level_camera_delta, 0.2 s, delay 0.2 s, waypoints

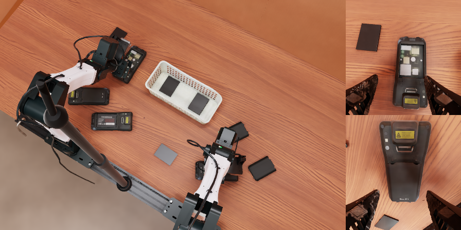R 140 1339 202, 0 100 0, -2 0 -100, 71. L -192 1334 608, 26 82 51, 88 1 -48, 77. Camera 1394, 0 96 28, 100 0 0

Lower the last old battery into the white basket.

R500500500500500500501 L487495576474502520499
